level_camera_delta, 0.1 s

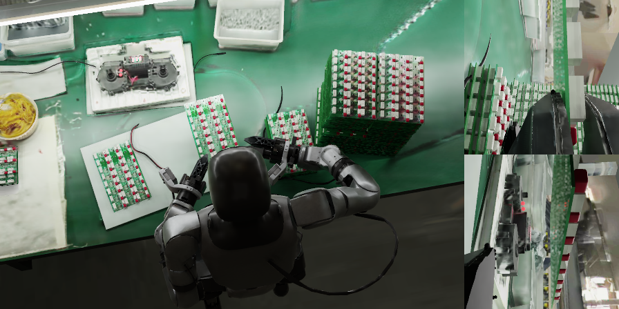R 42 1399 530, -97 1 23, -1 -100 2, 57. L -68 1392 489, 39 4 92, 0 -100 4, 8. Camera 1504, 0 94 34, 100 0 0

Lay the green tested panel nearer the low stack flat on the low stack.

R472498504501499499492 L504488503504501499492
